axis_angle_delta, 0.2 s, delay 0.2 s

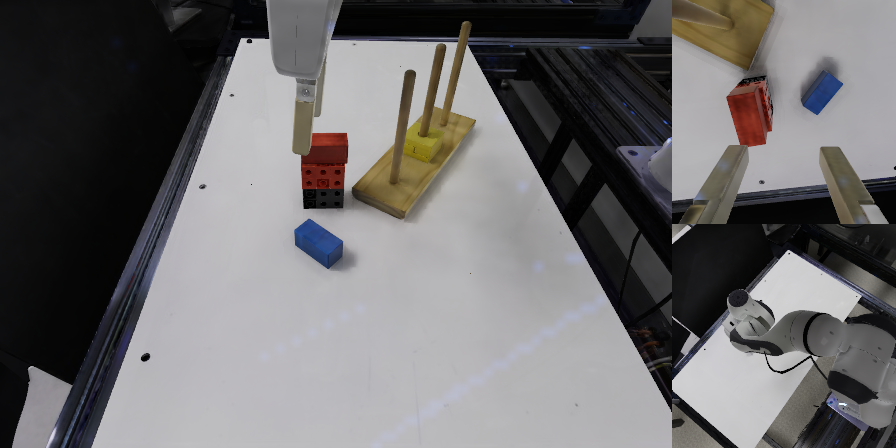R 584 65 153, 8 1 -100, 12 99 2, 61. Camera 562 454 402, -2 -68 -73, -100 1 2

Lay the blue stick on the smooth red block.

position: -0.7 6.1 -3.6; rotation: -0.11 -0.23 -0.97 23.9; gripper: 6.2
